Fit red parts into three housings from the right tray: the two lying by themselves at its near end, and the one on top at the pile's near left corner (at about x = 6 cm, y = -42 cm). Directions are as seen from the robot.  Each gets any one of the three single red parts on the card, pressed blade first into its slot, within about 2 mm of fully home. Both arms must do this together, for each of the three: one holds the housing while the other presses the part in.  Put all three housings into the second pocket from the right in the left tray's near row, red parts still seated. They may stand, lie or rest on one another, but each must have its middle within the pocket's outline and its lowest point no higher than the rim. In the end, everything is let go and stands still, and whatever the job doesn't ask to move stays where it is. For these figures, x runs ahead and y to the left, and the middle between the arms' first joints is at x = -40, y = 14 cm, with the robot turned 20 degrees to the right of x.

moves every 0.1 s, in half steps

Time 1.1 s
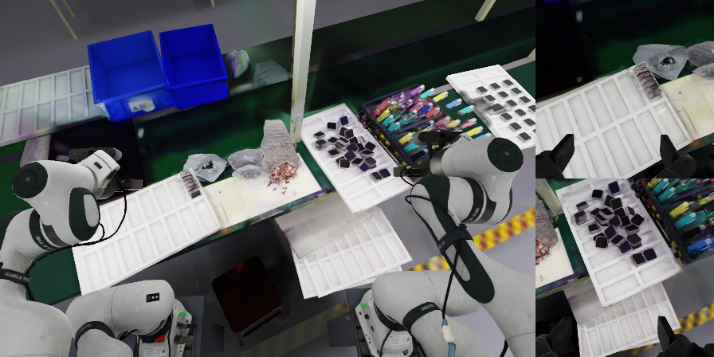C559 R609688368497589545600503502089e602636219 L387688358499589546600499504089e415637210

R496514513497506508500 L523518506496504501500
R492528525495512515500 L547538512493508505500
R488538538492516523500 L568554517489510506500
R490534537494514521500 L562544518491508505500
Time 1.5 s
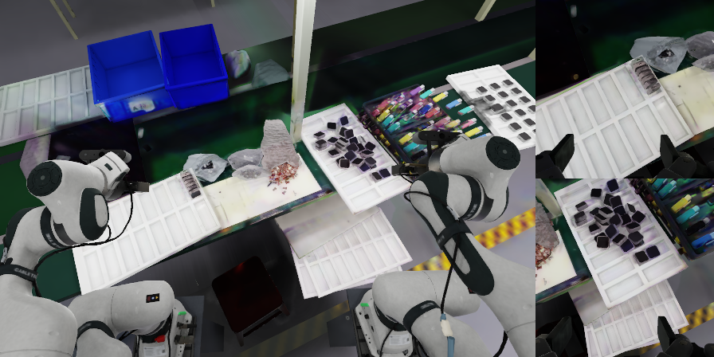C559 R608692370494590543600508496089e602633222 L391693358498590543600502500089e415636211

R487536540492516523500 L569546522491508503500
R485534544492518523500 L573548524493510503500
R482534550492520527500 L583556526491512503500
R485522542492514521500 L567544523494508501500
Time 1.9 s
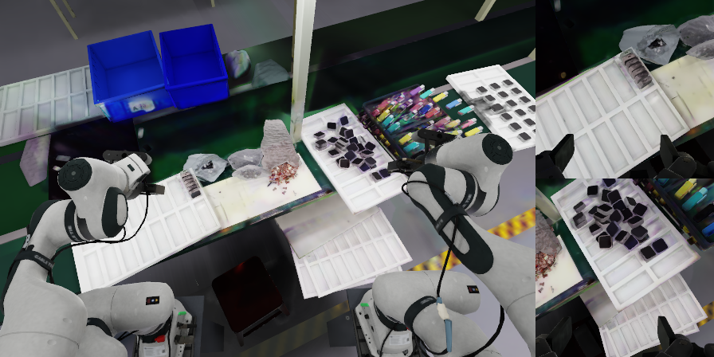C559 R607698374489591541598517489089e603628228 L399699359497592540600505495089e413633214

R485524544492516521500 L569546524492508501500
R484524548492518523500 L573548524492510501500
R481530552492522525500 L583556526491512503500
R485522542493516519500 L569546522494510501500
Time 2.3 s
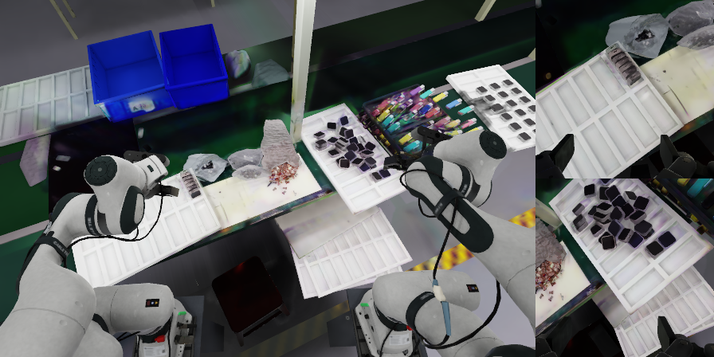C559 R605703379482591538594527478089e605621237 L408707362497594535599508488089e411627220

R487526544491518519500 L573548522494510501500
R486526548491520521500 L575552523492510501500
R485530554490524523500 L585556524491512503500
R489522545491518519500 L572544520492510501500
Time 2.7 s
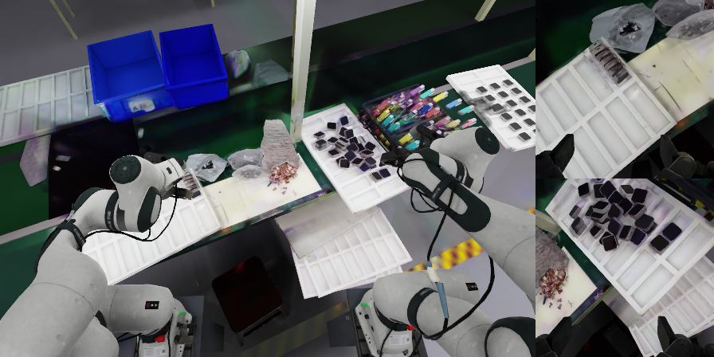C559 R603708384477591536588535468089e606617246 L417715364497595532598510482089e410621228

R488526547491520519469 L575546523492510501460
R486528548491522519469 L579546527492512501460
R485532552491524521471 L589552529492514501460
R489524545491520515481 L575542524492510501460
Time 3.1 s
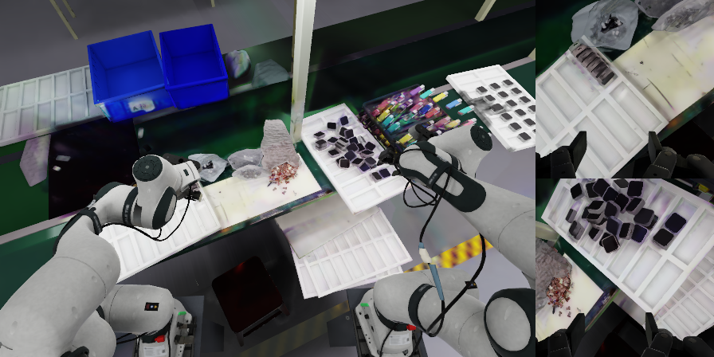C559 R602712388474590535582540459066e607614254 L424721365496596529596511475068e410617236

R488526547490520514491 L579544525492510499460
R488528549489522516500 L583544528492512501466
R485532554489526520500 L592548531490514500475
R491524545491520515500 L579538527492512501485
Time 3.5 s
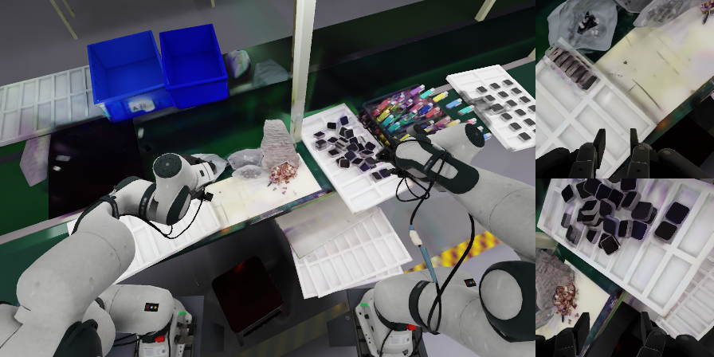C559 R600718394469590532573544448058e608611264 L435728368497597525594511467027e411612248

R490528547490522513500 L582538530492512501495
R490528549490524514500 L584538534492514501500
R487532555489528516500 L593540536492514501500
R491526545492522513500 L578532531494512501500
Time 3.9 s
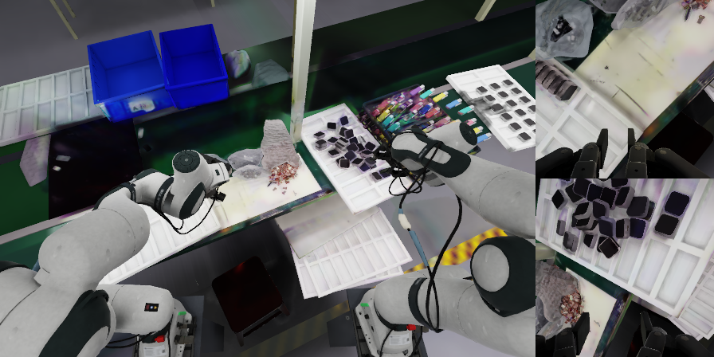C559 R599722398467589531564546438058e607610273 L445733371498598521591511460024e413610260

R492530547490522513500 L582530534492512501500
R490530549488524512500 L585528536492512501500
R487534555488528514500 L594528542492514501500
R490526547490522511500 L577524535494510501500
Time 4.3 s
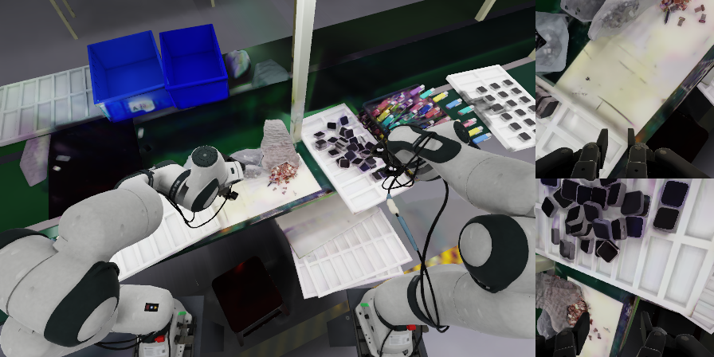C559 R597727403464589530554546429058e605609283 L456737374498598518588510453024e414610272

R490530547490524511500 L579524535492512501500
R492530549488526510500 L583524538490512500500
R489534553488530512500 L592522542489514502500
R493526545490522509500 L574518532489510502500
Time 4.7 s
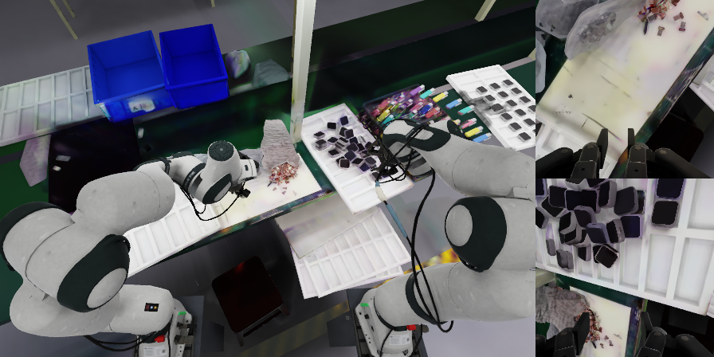C559 R596732408463588529543544421058e603610291 L467740379499599515584509446024e416611284

R492530547490524509500 L578520533488510502500
R492532549488526510500 L580520531488510502500
R489534553486530512500 L591520535488512502500
R491528543489524508500 L575516526489510502500
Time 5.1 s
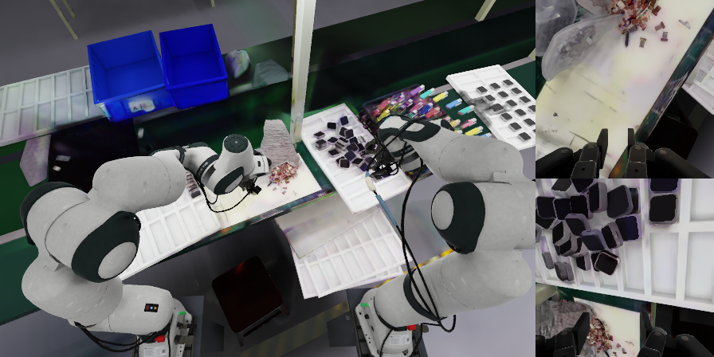C559 R595737413463588529531541414058e600611299 L477743383501599511580506440024e417614295

R489530545489524508500 L578520529489510502500
R486532546488526510500 L580526531487512504500
R484534550486528512500 L590528535487512504500
R487526542489522508500 L574522530489508504500
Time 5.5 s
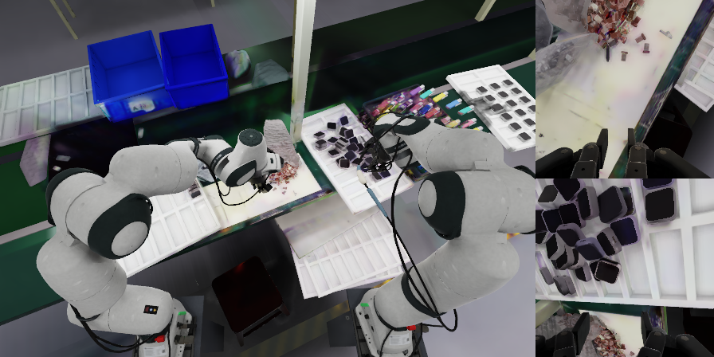C559 R594742417463589528519537409058e597614307 L488746386501600507576503435024e419618306

R485530542489522508500 L574534532489508502500
R481532543486526510500 L571542536489510504500
R478536545486530512500 L574552541489510504500
R482528538489522508500 L559542534491508505500
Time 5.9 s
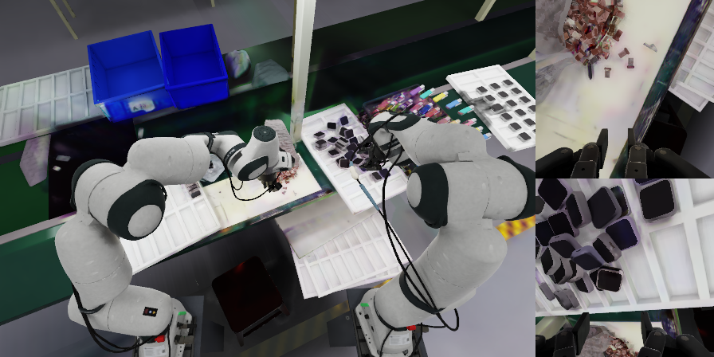C559 R593746421463589527508532406058e595616313 L496751389502600503572501431024e422624315

R482532538489524508500 L553554537493504503500
R481536539487526508500 L548564538495502503500
R481538541486528510500 L546568540
R484532536489524508500 L539558533
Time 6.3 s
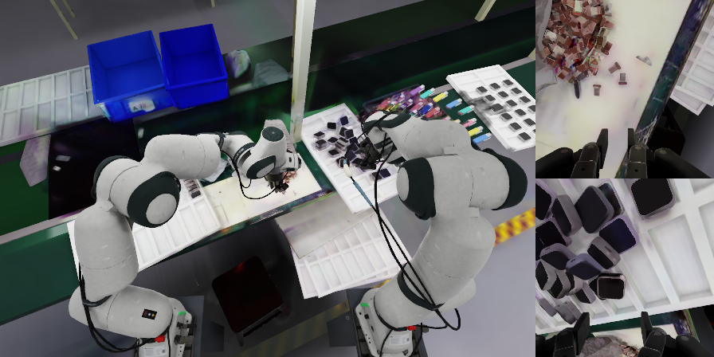C559 R592752426464590526494526404058e592620320 L504760393502600499570498429024e426633324

R484536534493516507500 L536554530
R485538530495510505500 L528546529501498506500
R485536528497506504500 L524540528503498505500
R488534526 L520536526503498505500
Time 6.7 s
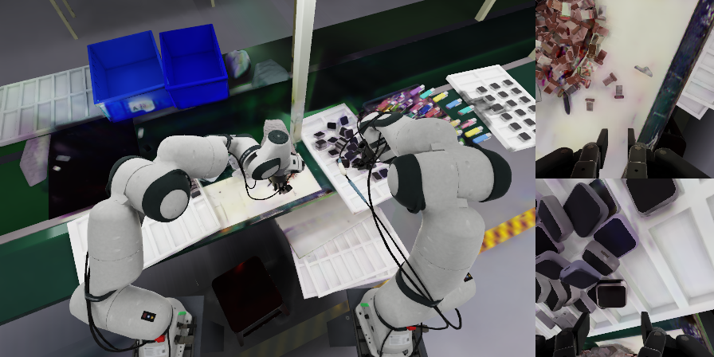C559 R590758428464590525489523403058e590623325 L507768395502600498570498429024e430639329

R490528525 L516530523
R494522523 L515524523
R496518522 L515520521
R496516522 L513518520
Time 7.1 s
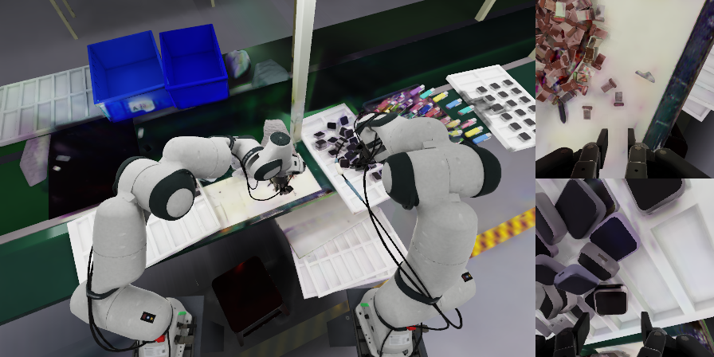C559 R589762430464590524488521403058e588626329 L508772397501600498570498429024e431642331

R497514520 L513518520
R497514520 L513518518
R497510518 L513512518
R499506516 L512508516
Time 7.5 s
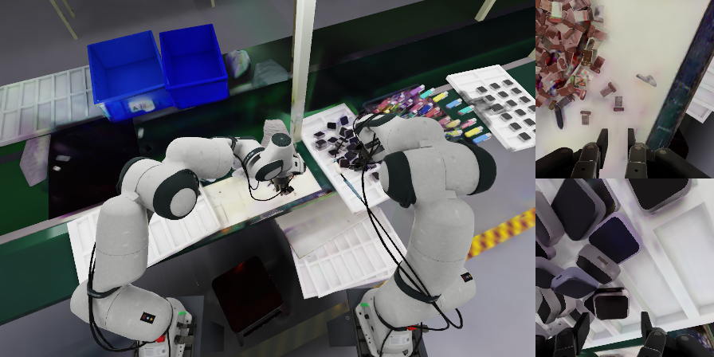C559 R589764431464590524488521403058e588627330 L509774397501600498570498429024e432644332

R500502514 L510504516
R500498512 L508500513506498503500
R500496512 L508500513506498503500
R498496512 L508498513506498503500
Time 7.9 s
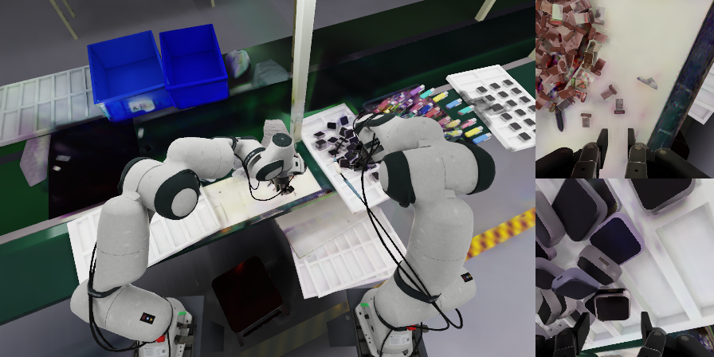C559 R589764431464590525488522403058e588628331 L510774398501600498571499429024e433645333

R500498510 L507500509
R501500506 L505500507
hold
hold
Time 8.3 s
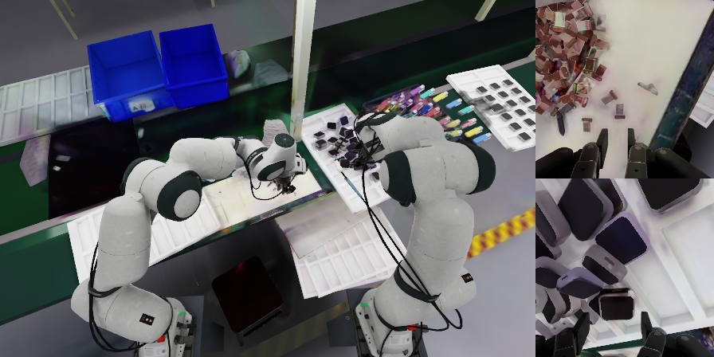C559 R589764432464590526488523403058e588628331 L511774399500600500571500430024e434645332

hold
hold
hold
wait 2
R495514503502502502500 L500510498
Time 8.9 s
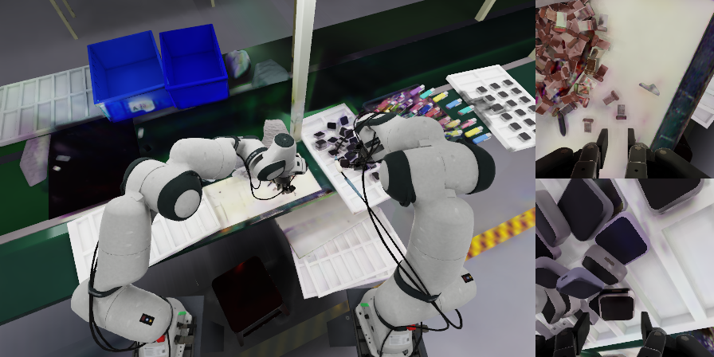C559 R589764432464589526488523403058e588628332 L510775399500600500571500430024e434646332

R493526505503502505500 L502520498498498500500
R493536507503502507500 L504526499
R497530506 L506522501
R497526508 L506520503
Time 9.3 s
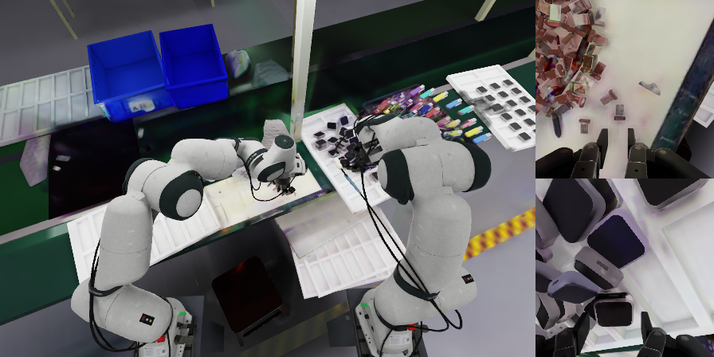C559 R588769433462588527486524404058e588630334 L510777399499600499572500430024e434647333

R494520509 L507518505
R492518511 L505516505
R492518511 L505516505
R492518509 L505516505
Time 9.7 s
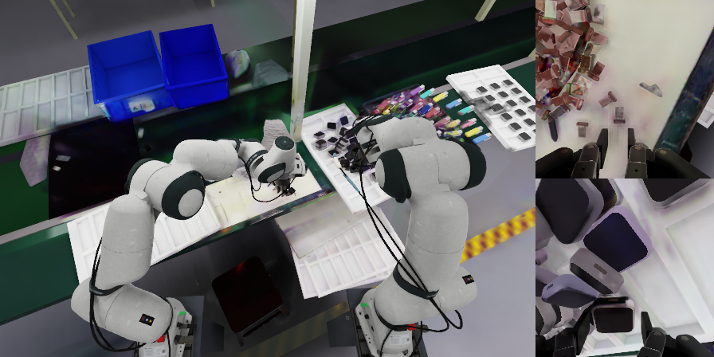C559 R587771434461588527486524404058e588632336 L510780399499600499572500430024e435649334

R494518509502500500500 L505516505
R495514507 L508512503
R499510506 L508508503
R501504504 L508504503
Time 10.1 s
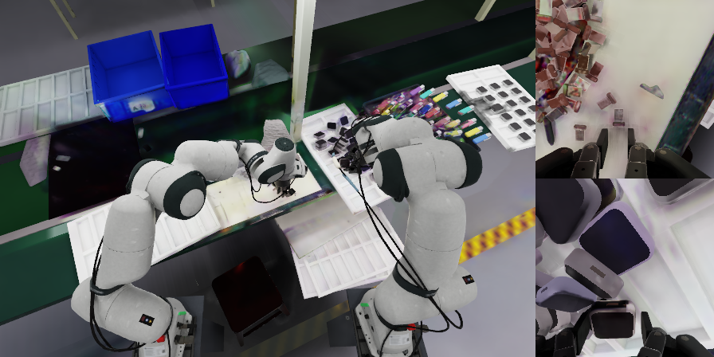C559 R586773434461588528486524404058e588633337 L510781399499600498572499430024e435650335

R502502502 L505502505
L505502505
L504502503
hold
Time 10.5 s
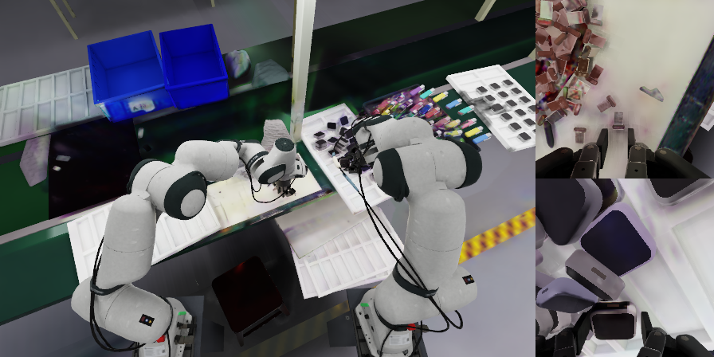C559 R586773435461588528486525404058e588633337 L511781399500600499572500430024e436650335

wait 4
L498502500
L498506500
L500508500
L500512500
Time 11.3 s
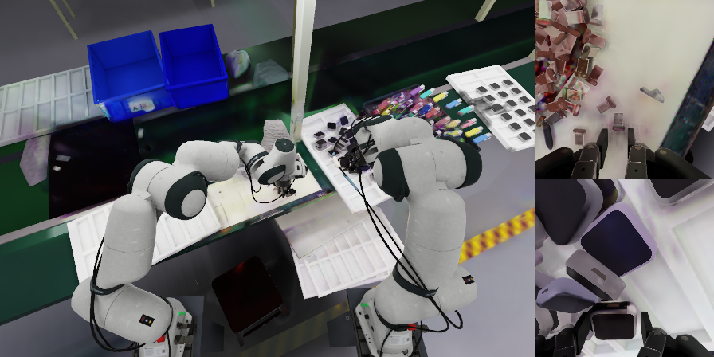C559 R586773435461588528486525404058e588633337 L511782399500600499572500430024e436650335

L500512500
L500512500
L502508500
L502506500
L502506500
L502506500
L500506500
L500506500
L500506500
L500506500
L500506500
L500506500
L500506500
L500506500
L500506500
L500502498
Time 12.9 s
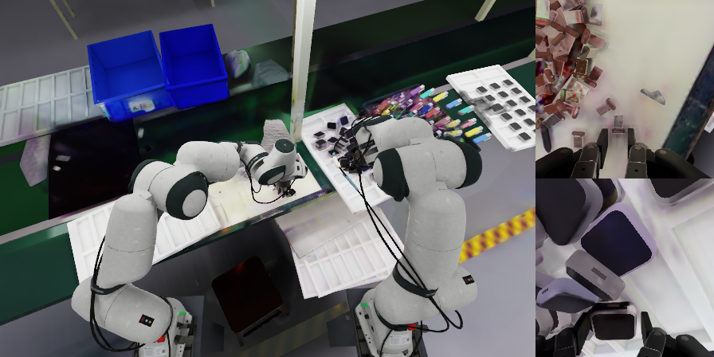C559 R586774435461588528486525404058e588633337 L511783400500600500572500430024e436651335

R500502502502500500500 L500498498
L498498498
L498498498
R500500500502500500460 L498498498500500500476
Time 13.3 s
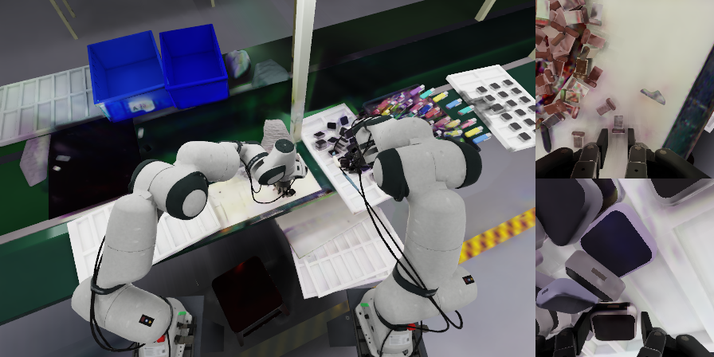C559 R586774435461587529486525404057e588634338 L511783400500600500572500430023e436651335

R500500500502500500460 L498498498500500500476
R500500500500500500460 L498500498500500500478
R498500500500498500460 L496500499500500500487
R498500500500500500460 L496500499500500500487
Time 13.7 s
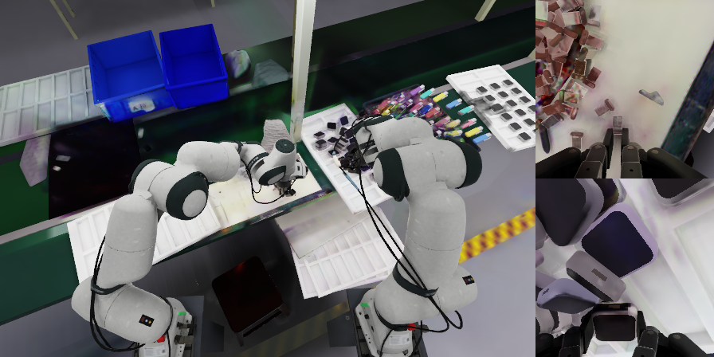C559 R586774435461587529486526404047e588634338 L512783399500600500572500430013e436651335

R498500500500500500460 L496500499500500500487
L496500499
L496500499
L496500499
L496500499
R503480496 L496480499
R505460495 L496460499
R510420491 L496420489
R514384486 L494380477
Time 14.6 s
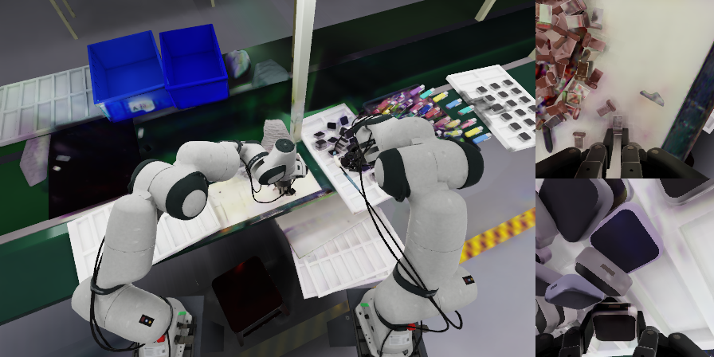C559 R587770436461587530487527405047e588632336 L512781400501600501572500430013e436650334

R513396482 L494386473
R507422473 L489408466
R498458465495500505490 L485440465493502503490
R494482465493500505490 L485464467493500503490
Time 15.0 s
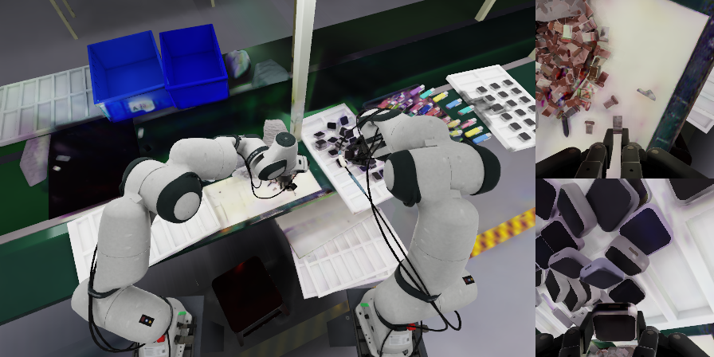C559 R588760437462587532486529405047e590627331 L512771400501600503572502430013e435644331

R495492469491500503490 L489476470491500503490
R494492475493498503490 L490476474492500501490
R495488481495500503490 L493474481494500501490
R496486487 L494476487
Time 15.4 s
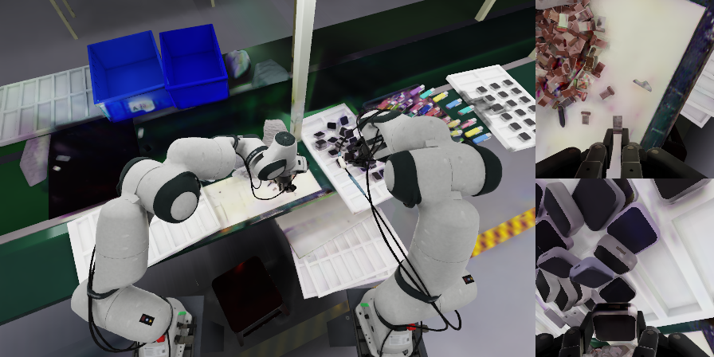C559 R588760434461587530486526404047e590626329 L511769397500600500573500431013e434642330

R499490494 L497484493
R500494498 L499494496
hold
L502506502
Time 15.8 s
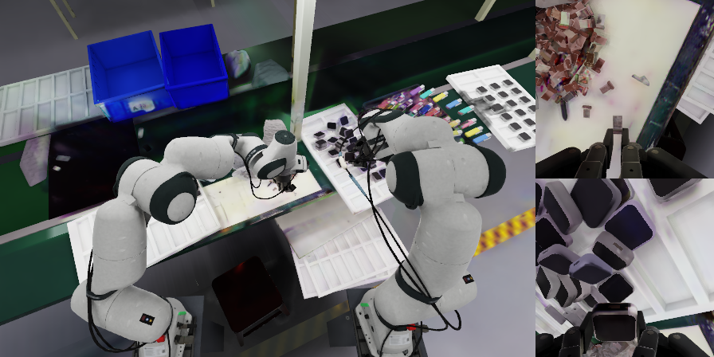C559 R588758433460587529486526404047e590625328 L510767396500600500572500431013e433640329

R500504502 L501506504
R500504502 L503504505
R499504504 L503504505
R501504504 L505504505
R501504504 L505504505
R501504504 L505504505
R501504504 L505504505
R485494491504486499490 L498484502496490499490
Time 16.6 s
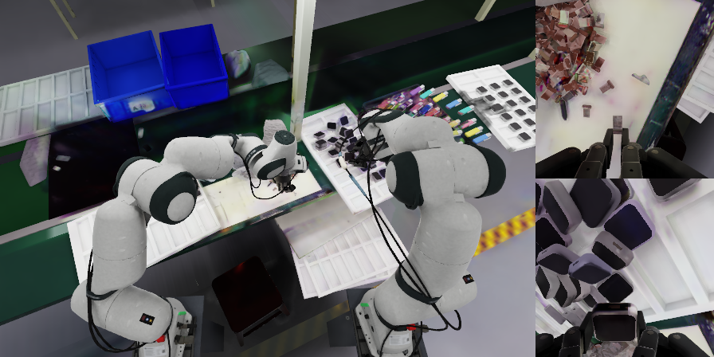C559 R588758433460587529486526404047e590625328 L510767396500600499572500430013e433640329

R469482481508472499490 L490462498492480501490
R452472472514458500490 L484452497486466502490
R443462464516452501490 L481448495483456505490
R440456458520450501490 L481448493481450507490
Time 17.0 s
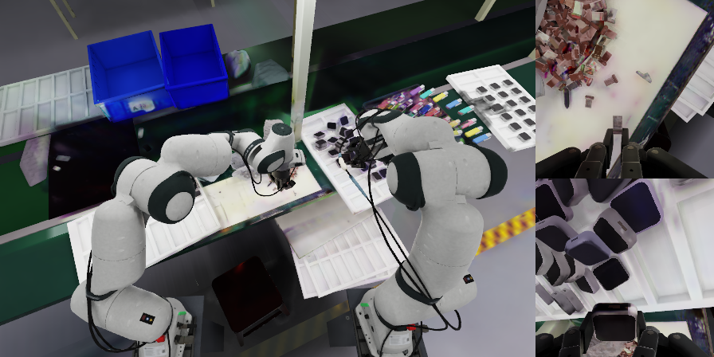C559 R582757431456586526503530405047e590624326 L509763396501600492581494442013e432640329

R439454453522450502490 L481450491481446507490
R437456451522450504490 L481454491481444507490
R437460451522450504490 L479456491478444509490
R437462453524450504490 L475458492478444509490
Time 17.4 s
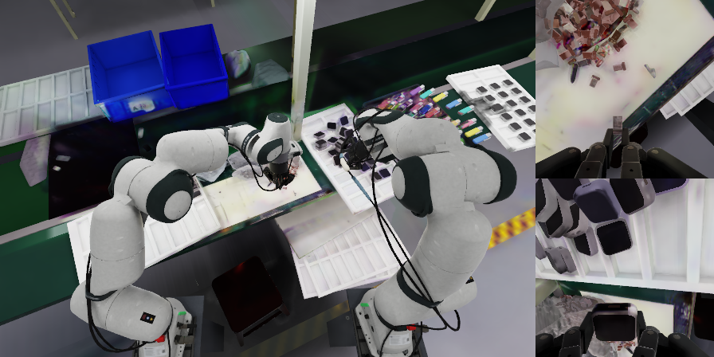C559 R572752425449583522525539411047e591621322 L507758394503598480593490465013e431639329

R437466453524450504490 L473458493478444509490
R436468455526450504490 L470460495478444509490
R436470459526452504490 L468462495478444509490
R435474461527452507490 L466462494478444511490
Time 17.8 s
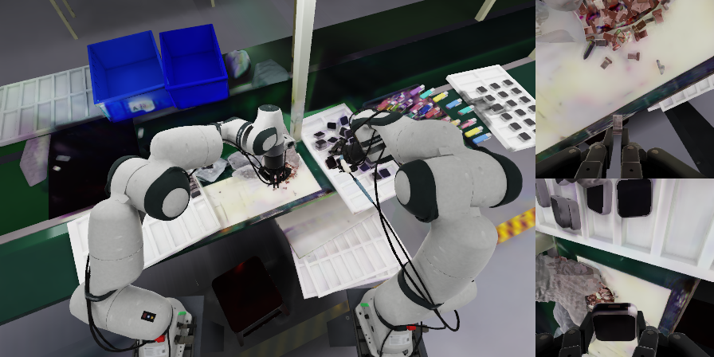C559 R562749420443580517545548425047e591619319 L504753393508595470599489491013e428639330

R433476463527454507490 L464464494478444511490
R433478467527454508490 L464464494478446511490
R430480468529454509490 L463464494478446511490
R430480470531456511490 L461466492476446510490
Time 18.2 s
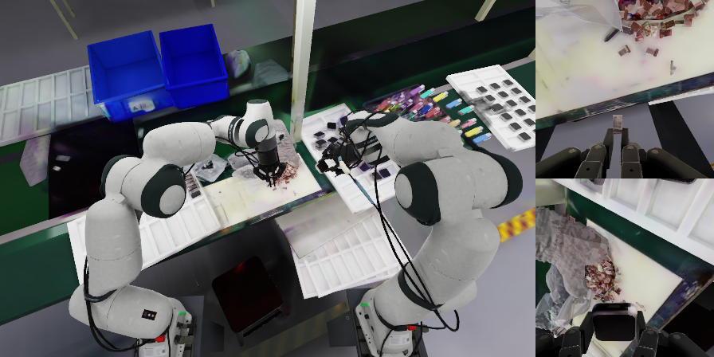C559 R552748415437577512559557443047e590619318 L500749393515591461598492517013e426639330

R430482472531456511490 L461466492476446510490
R430484472531458511490 L459468491474446510490
R430484472531458511490 L457470491474446510490
R429486474532458513490 L455472489474446510490
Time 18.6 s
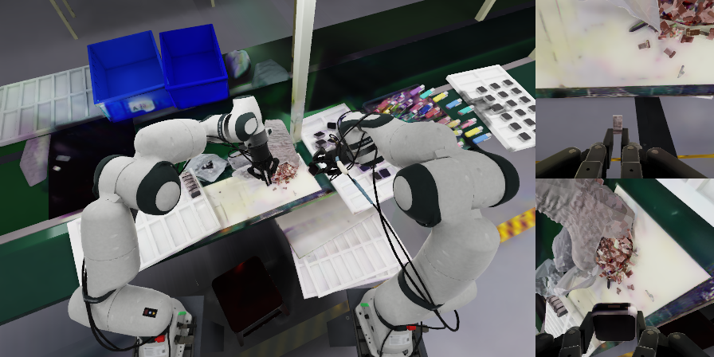C559 R542747410432573507567566465047e589619318 L496746393525585454591496542013e422638331

R429486474532458513490 L454474486474446510490
R429490476532460513490 L452476484472446510490
R429492478532460513490 L450476482472446510490
R428494480534460514490 L450476482472448510490
